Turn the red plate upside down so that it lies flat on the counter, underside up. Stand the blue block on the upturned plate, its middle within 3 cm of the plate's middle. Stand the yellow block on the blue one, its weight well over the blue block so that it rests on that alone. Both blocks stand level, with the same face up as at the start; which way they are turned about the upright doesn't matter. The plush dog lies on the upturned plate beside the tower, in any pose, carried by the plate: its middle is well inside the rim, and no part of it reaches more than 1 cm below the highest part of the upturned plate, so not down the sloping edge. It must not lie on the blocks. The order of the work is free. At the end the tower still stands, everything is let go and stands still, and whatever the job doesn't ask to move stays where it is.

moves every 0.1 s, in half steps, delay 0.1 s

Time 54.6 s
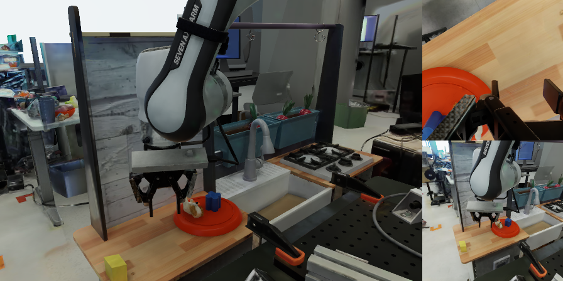C519 R474597392497600506403499475056e542446350

R452498442509466504500
R449500439507464504500
R451502445508466502500
R448506443507468504500
R446510448507470504500
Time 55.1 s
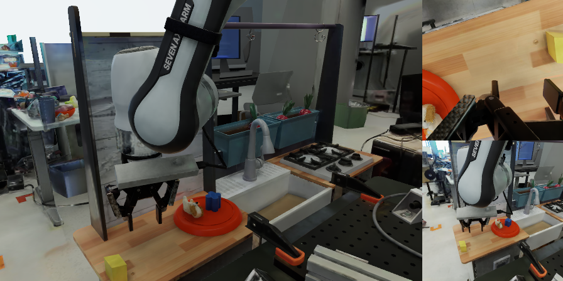C519 R465596380495600508411499455056e539446344

R447512455507472504500
R449512462507476504500
R462510479507482504500
R468516486505488503500
R473520492505490503500
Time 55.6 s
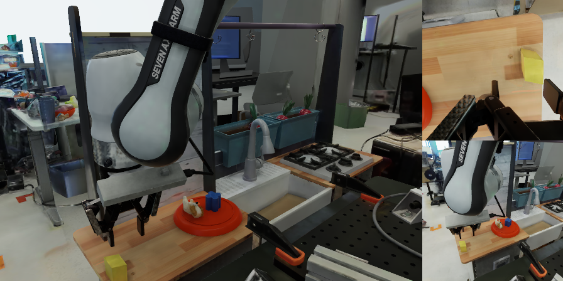C519 R459597371494599509418500443056e535448340

R475522494505492503500
R475522494505492503500
R473520494505492503500
R475518494505492505500
R475518494505494505500
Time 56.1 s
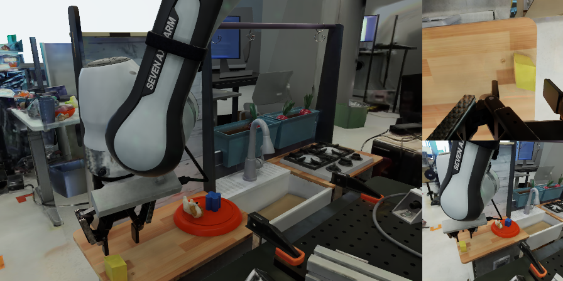C519 R456600369494599509420500441056e534450340

R476516497505494503500
R480512499505494503500
R483508502505496503500
R486506505505496503500
R488506507505496503500
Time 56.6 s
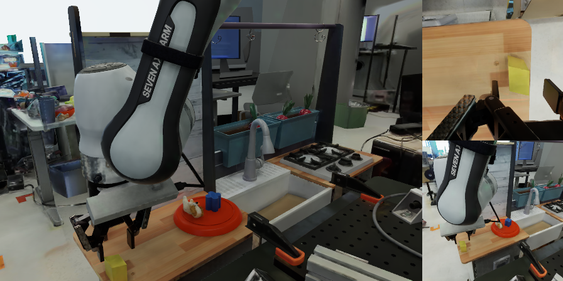C519 R455602367493599509420500439056e532452339

R488504507505496503500
R490504506
R493504503
R496502501
hold
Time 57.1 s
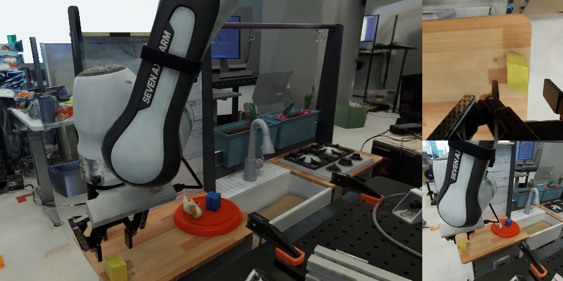C519 R453602368492599511422500438056e531453338

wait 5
R498522500500498500500
R496544499500496500500
R494558499
R494564501
R493550503
